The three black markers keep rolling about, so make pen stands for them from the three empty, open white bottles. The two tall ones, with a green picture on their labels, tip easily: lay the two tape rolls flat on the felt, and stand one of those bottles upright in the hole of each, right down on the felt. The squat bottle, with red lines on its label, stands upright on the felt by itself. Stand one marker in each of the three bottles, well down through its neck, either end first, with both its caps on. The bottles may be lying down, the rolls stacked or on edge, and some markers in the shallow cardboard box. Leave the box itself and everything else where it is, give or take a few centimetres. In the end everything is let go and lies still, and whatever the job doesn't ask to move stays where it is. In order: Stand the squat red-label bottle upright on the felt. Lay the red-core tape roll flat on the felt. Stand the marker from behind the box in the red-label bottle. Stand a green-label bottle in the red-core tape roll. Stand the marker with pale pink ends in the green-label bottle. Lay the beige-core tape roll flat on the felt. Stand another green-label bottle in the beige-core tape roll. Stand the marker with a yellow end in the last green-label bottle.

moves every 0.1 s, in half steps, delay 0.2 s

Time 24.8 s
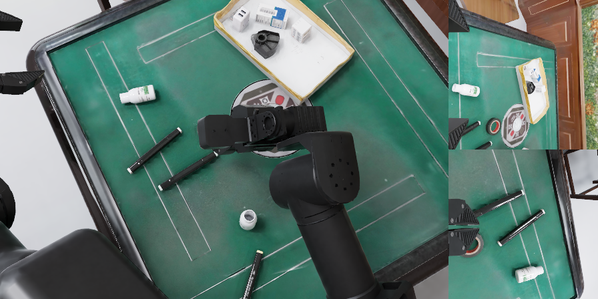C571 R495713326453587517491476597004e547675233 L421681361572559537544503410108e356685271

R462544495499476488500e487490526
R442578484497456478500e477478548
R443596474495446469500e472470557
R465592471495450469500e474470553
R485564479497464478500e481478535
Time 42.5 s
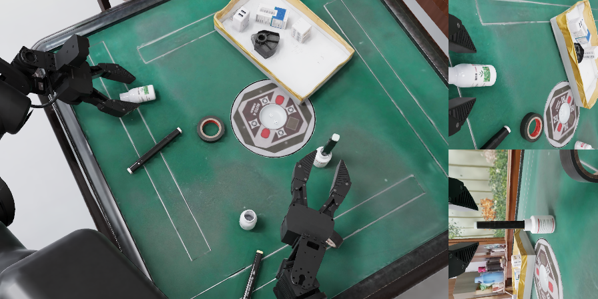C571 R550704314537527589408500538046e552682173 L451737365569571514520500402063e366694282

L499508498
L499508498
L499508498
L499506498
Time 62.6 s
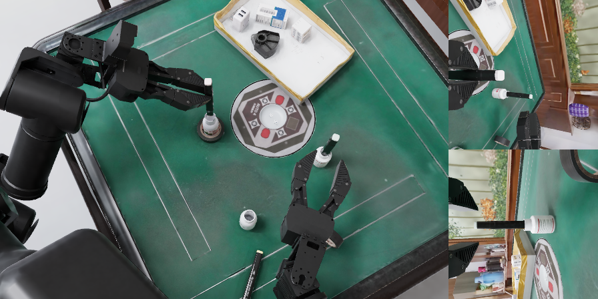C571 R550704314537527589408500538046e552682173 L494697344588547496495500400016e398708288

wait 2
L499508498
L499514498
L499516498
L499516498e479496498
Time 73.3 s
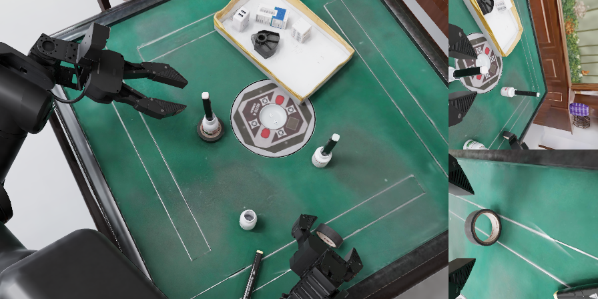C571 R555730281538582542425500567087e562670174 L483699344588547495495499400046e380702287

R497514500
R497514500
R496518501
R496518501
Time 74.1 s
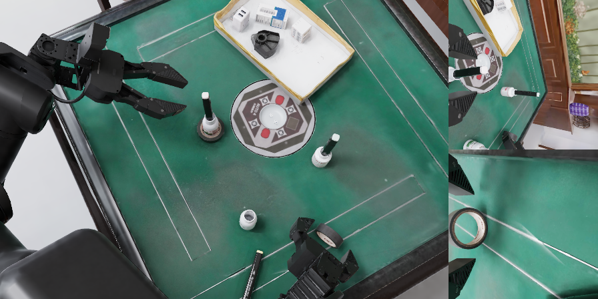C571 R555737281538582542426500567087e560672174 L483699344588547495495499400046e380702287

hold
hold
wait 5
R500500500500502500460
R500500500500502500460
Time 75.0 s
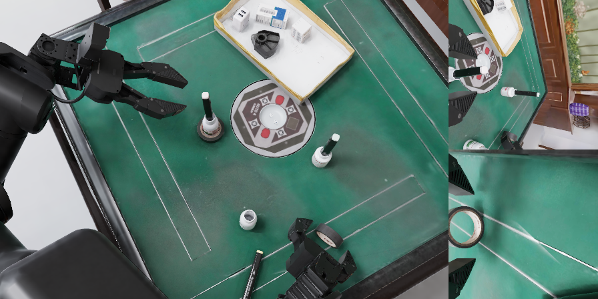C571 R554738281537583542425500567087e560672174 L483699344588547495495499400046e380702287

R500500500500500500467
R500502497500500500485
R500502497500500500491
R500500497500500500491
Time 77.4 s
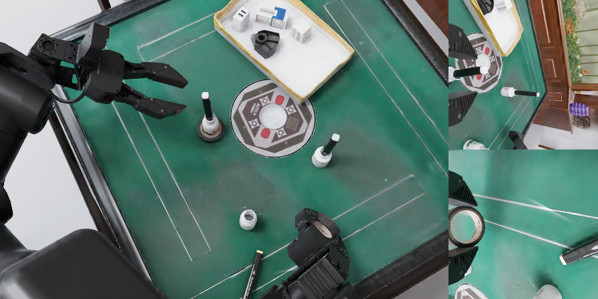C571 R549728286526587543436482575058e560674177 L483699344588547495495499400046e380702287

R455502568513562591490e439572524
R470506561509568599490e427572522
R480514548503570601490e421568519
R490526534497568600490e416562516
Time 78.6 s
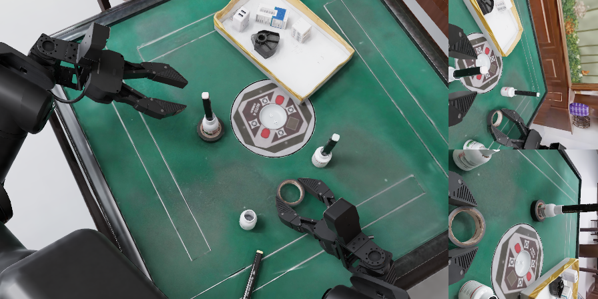C571 R534737306450557566579499561058e525702186 L483699344588547495495499400046e380702287

R497502500
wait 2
R497508500
R499514498499500498490
R499518498
R499518498497500500490
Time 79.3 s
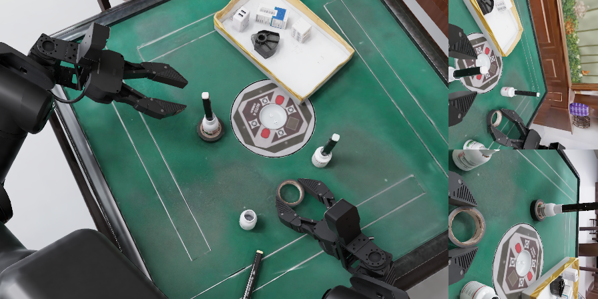C571 R534738306450557566580500560058e525702186 L483699344588547495495499400046e380702287

R499516498
R500508500
Re510496497
Re510496497
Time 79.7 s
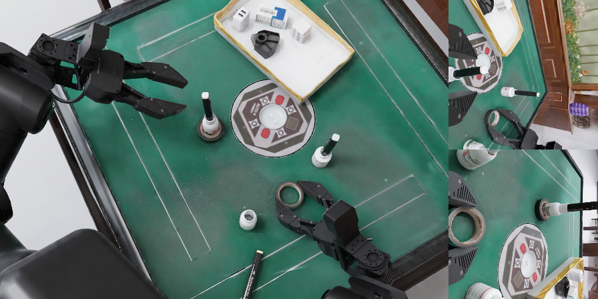C571 R534740305450557565580501560058e525702186 L483699344588547495495499400046e380702287

hold
hold
hold
hold
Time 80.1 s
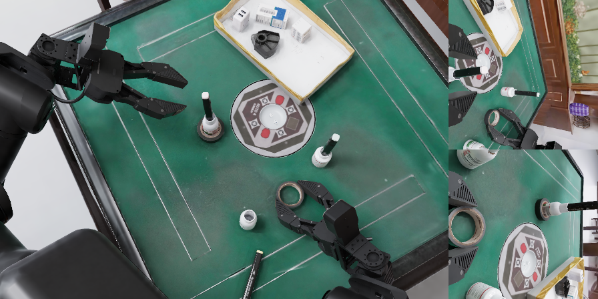C571 R534740306450557565580500561058e526702186 L483699344588547495495499400046e380702287

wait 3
R500500500499500498531
R500500500499500498531
R500498500500500500526
R500498500500500500511
R500450500
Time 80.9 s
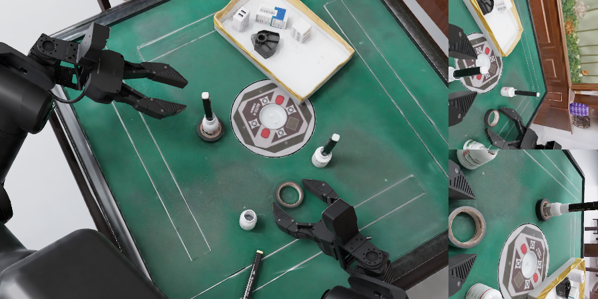C571 R534740306450558565580500561081e526702186 L483699344588547495495499400046e380702287

R500404500
R483388490501490494500
R460404474497480492500
R444444466495476489500
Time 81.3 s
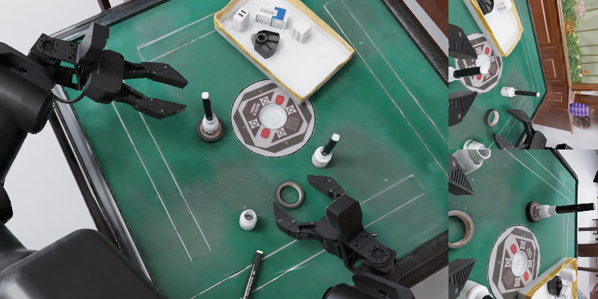C571 R532726304449559563578501562088e529701186 L483699344588547495495499400046e380702287

R441474466495474489500
R443494464493476493500
R466496480495486493500
R473496482497488495500
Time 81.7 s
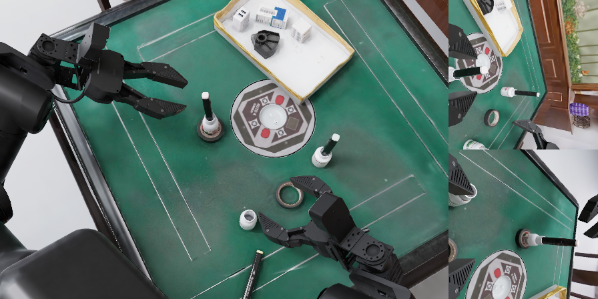C571 R521719297443564551566500575088e534698185 L483699344588547495495499400046e380702287

R472496481495488496500
R473496482497488495500e525484494
R475496486498490497500e525484494
R484498487498492497500
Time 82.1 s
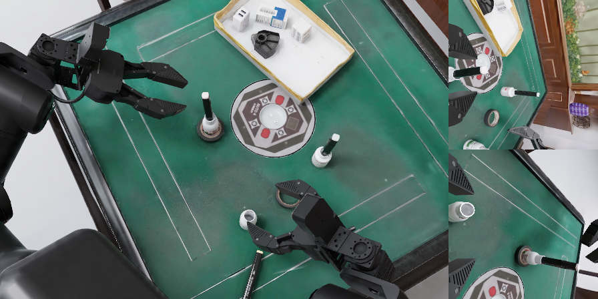C571 R516718294442567546561500579088e536697184 L483699344588547495495499400046e380702287

R484498492498494497500
R484498492499494498500
R486496490499494498500
R486498490497494500500
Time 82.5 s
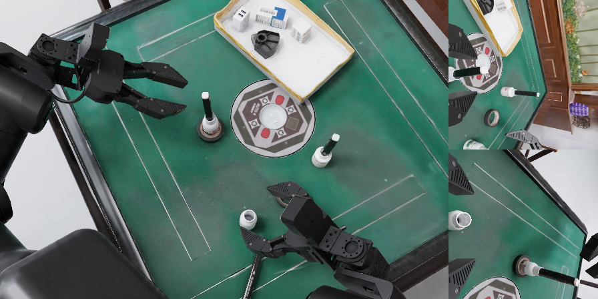C571 R513718292441569541557499582088e540695184 L483699344588547495495499400046e380702287

R487498492e517488500
R494500495e515490497
hold
hold
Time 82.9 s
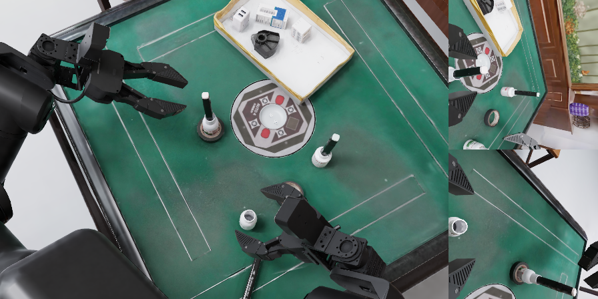C571 R511717291440570539555500584088e541694184 L483699344588547495495499400046e380702287

hold
R498510501499498498464
R498518501499498498464
R501522502500500500470
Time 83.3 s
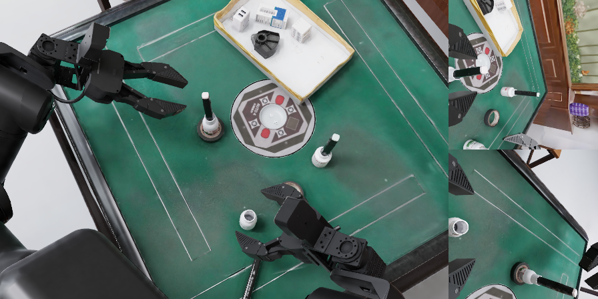C571 R511718291440570539554500584085e542693183 L483699344588547495495499400046e380702287

R503514500500500500487
R502514499
R500514500
R500518500
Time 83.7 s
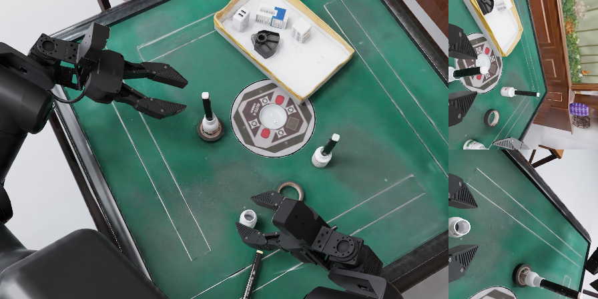C571 R511721291440570539553500585052e541694183 L483699344588547495495499400046e380702287

R502518499
R502514499
R499508498
R500504500
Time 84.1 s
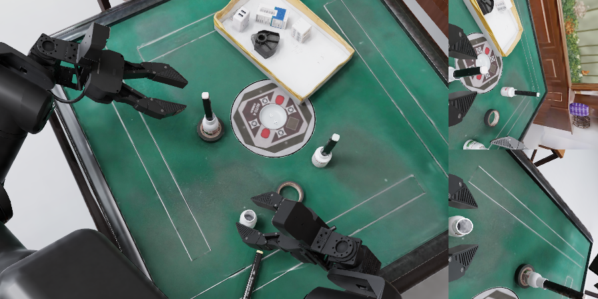C571 R511724291440570538553500584052e541694182 L483699344588547495495499400046e380702287

hold
hold
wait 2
R500500500500500500461
R500500500500500500461
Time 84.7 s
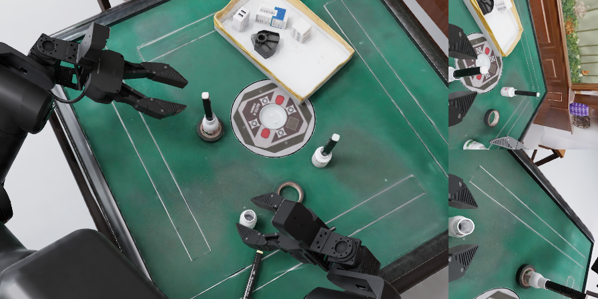C571 R511724291440570538554500584052e541694182 L483699344588547495495499400046e380702287

R500500500500500500469
R500500500500500500487
R500500500500500500490
R499500498500500500490
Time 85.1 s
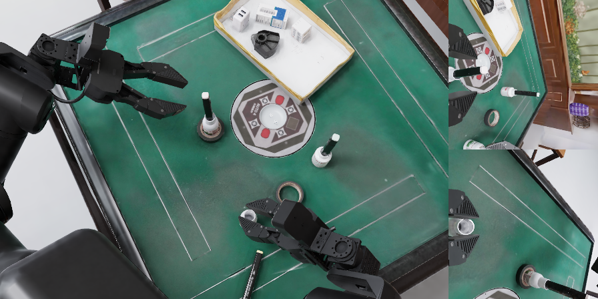C571 R511724291440570538554500584024e541694182 L483699344588547495495499400046e380702287

R499500498500500500490
R500462500
R503422500
R527422520503506498490
R551448535503512498490
R541474527503508500490
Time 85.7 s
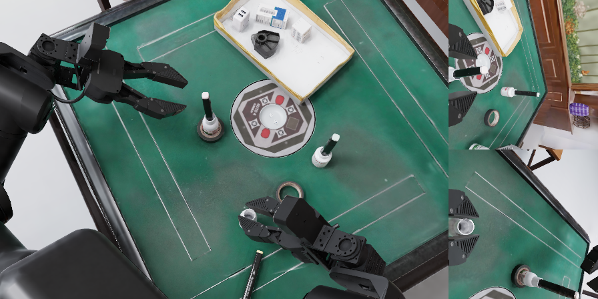C571 R511716291440570538554501584024e543693185 L483699344588547495495499400046e380702287

R545494529503508500490
R550508533500510500490e516488513
R553510533500512500490e516488513
R533506518500506500490
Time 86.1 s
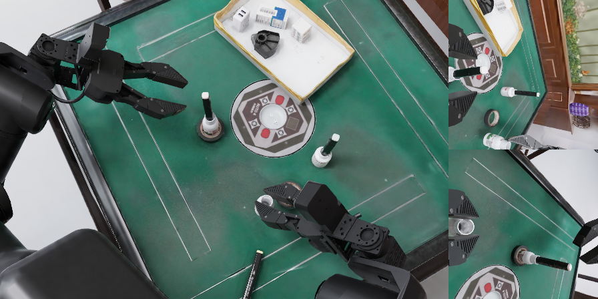C571 R520712297443570543560500580024e545692189 L483699344588547495495499400046e380702287

R525506514500506500490
R527502518
R527502518502506499490
R525502514
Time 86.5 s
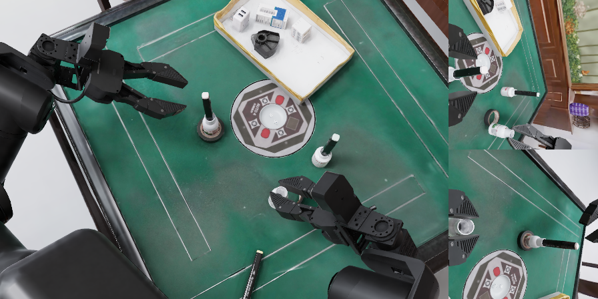C571 R527715301445570546564500577024e547690191 L483699344588547495495499400046e380702287

R518502512500504500490
R518500512
R517498510500504500490
R514500510
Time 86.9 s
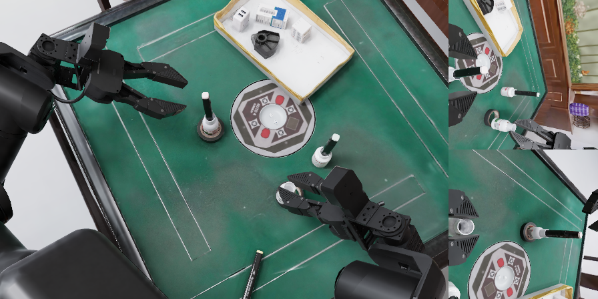C571 R531716303446570547566500575024e547690192 L483699344588547495495499400046e380702287

R514500510502504499490
R513500508
R507498503
R504498502
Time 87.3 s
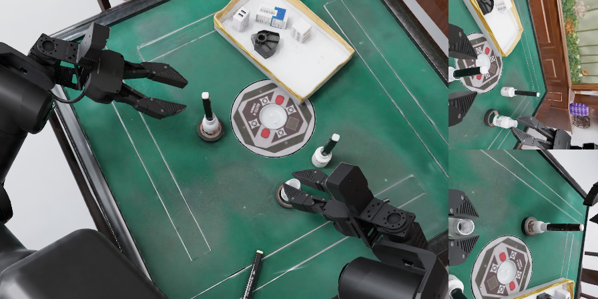C571 R533716305447570548567500574024e548690193 L483699344588547495495499400046e380702287

R504496502
R503496500
R503498500
R501498502
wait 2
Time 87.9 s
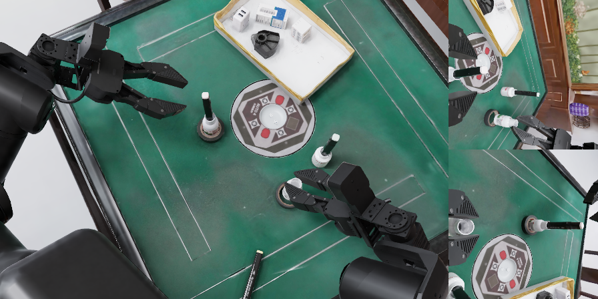C571 R534716305448570548568500574024e547690193 L483699344588547495495499400046e380702287

R501512502
R501522502
R499528498
R498518497
R496516498
R497516500
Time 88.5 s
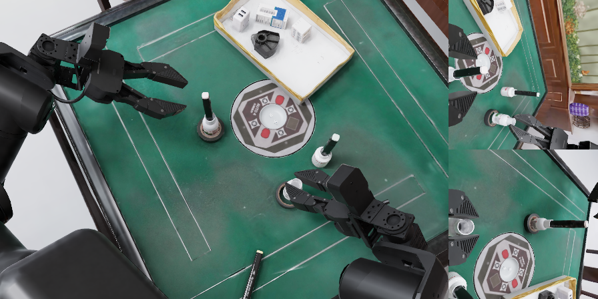C571 R534719306448570549568499573024e547691193 L483699344588547495495499400046e380702287

R497520500
R497520500
R496520498
R496514498
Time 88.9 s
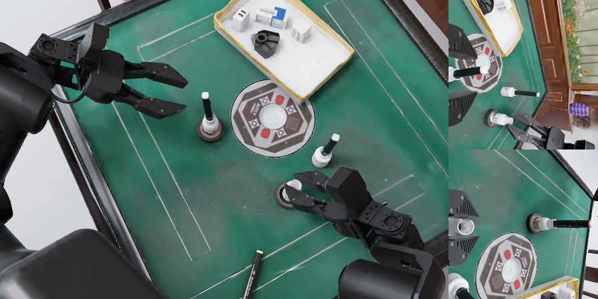C571 R534722306448570549568499573024e546691192 L483699344588547495495499400046e380702287

R496508498
R497504500
R497504500
R497504500
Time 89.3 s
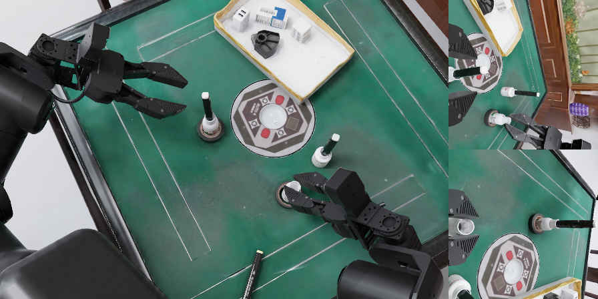C571 R534723306448570549568499573024e546692192 L483699344588547495495499400046e380702287

hold
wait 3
R500500500499500498529
R500500500499500498529
R500498500500500500524
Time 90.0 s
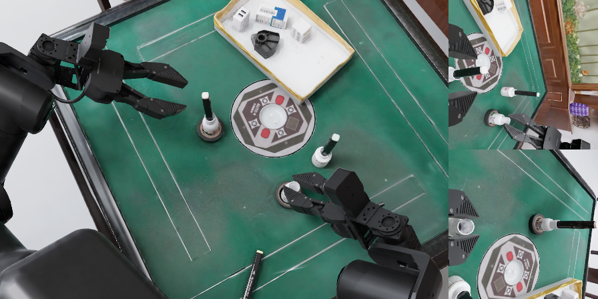C571 R534724305448570548568499574026e546692192 L483699344588547495495499400046e380702287

R500498500500500500509
R500470500
R500444500
R502454503
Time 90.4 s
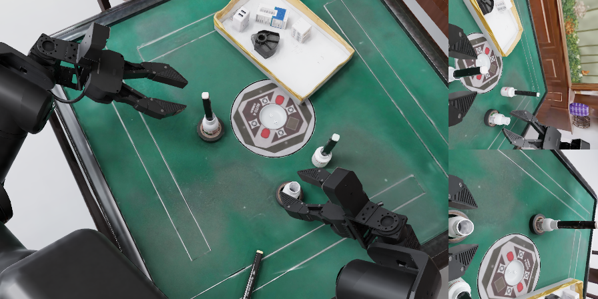C571 R533723305448571548568500573051e546691193 L483699344588547495495499400046e380702287

R504482502
hold
hold
R500500497500498497500e503498498
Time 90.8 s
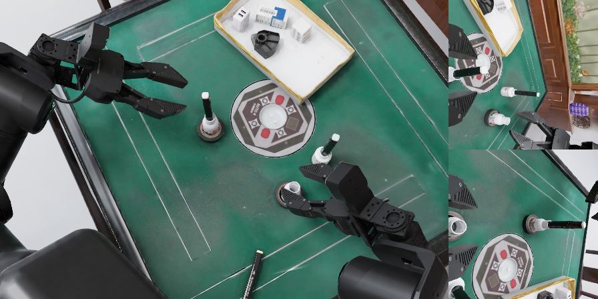C571 R534717306448571548568499574051e548690194 L483699344588547495495499400046e380702287

R501502494504492485500e507494493
R500504493508482470500e512490486
R494506487510472456500e517484483
R486508480512462445500e523478477
R478508472513452439500e525474470
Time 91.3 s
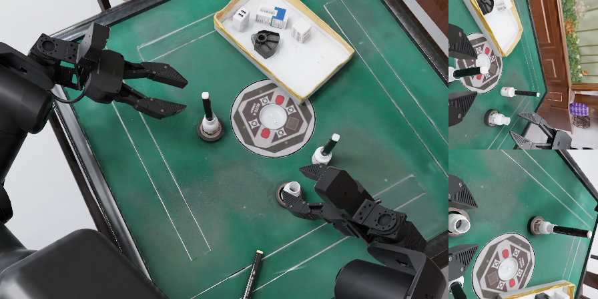C571 R534718305455576547560486579051e549688191 L483699344588547495495499400046e380702287

R467512460513444435500e527470466
R457518447512438430500e528466460
R445524433509430430500e527462459
R441528420506426432500e526458457
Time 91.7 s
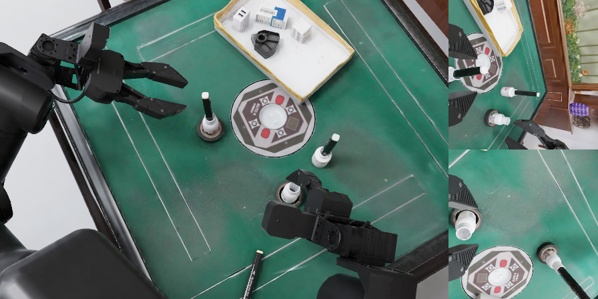C571 R530719299477587544517459590051e554683185 L483699344588547495495499400046e380702287

R444532407504426436500e524456454
R447534398502426440500e521456453
R452532394498430445500e516456457
R459528394495436452500e514458461
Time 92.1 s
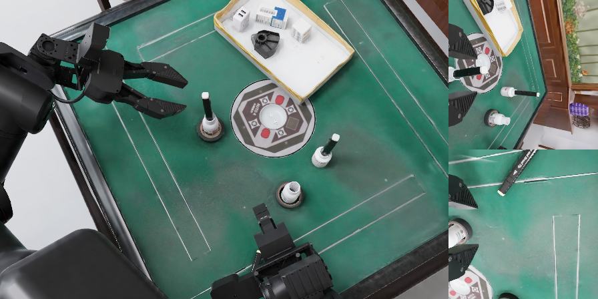C571 R520724283499590543451462579051e559675177 L483699344588547495495499400046e380702287

R468524400496442459500e511460463
R478518410496450466500e507464465
R484512426496460473500e505470472
R488508445496472481500e503480483
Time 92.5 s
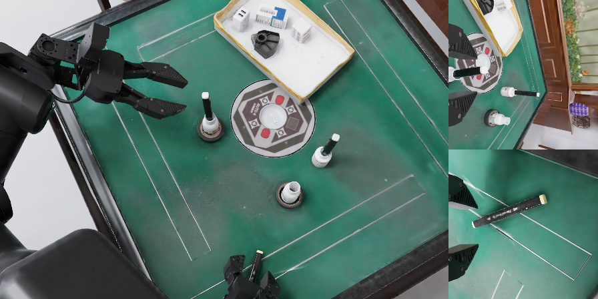C571 R513730261512589544411490544051e562667169 L483699344588547495495499400046e380702287

R491504467496484488500e501488492
R498502487499494496500e500496497
R499500498
hold
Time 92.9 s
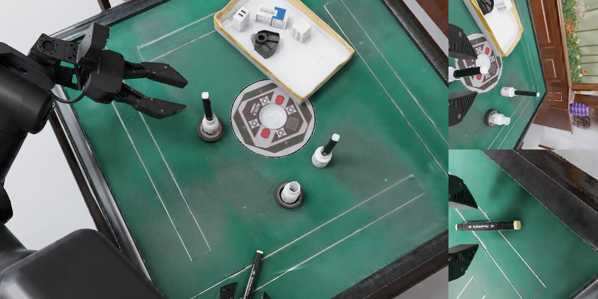C571 R512731254514589544405499532051e562663165 L483699344588547495495499400046e380702287

hold
hold
R500514500500498500489
R500526500500498500489
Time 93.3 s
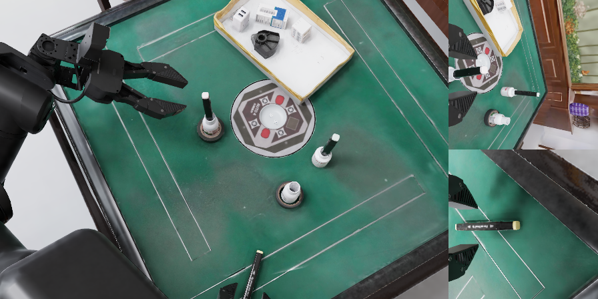C571 R512731254514589544405499532051e562663165 L483699344588547495495499400046e380702287

R500532497499500498491
R497520495
R495518496
R496518498
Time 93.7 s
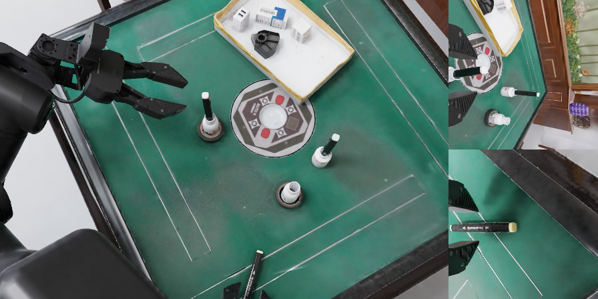C571 R512735254515588544405500532041e561664165 L483699344588547495495499400046e380702287

R496518498
R496518498
R499518498
R498518497
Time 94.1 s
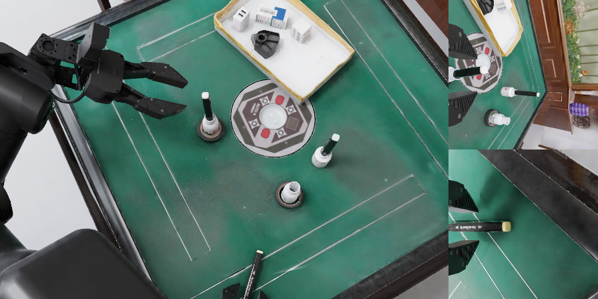C571 R512738254515588544405500532040e560665165 L483699344588547495495499400046e380702287

R498512497
R496506498
hold
hold
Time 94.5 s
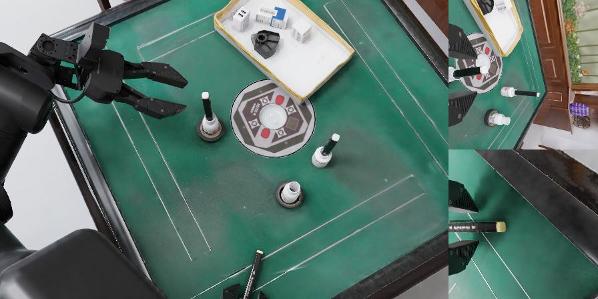C571 R512740254515588544405500532040e560666164 L483699344588547495495499400046e380702287

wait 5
R500500500500500500467
R500500500500500500467
R500500500500500500476
R500500500500500500492
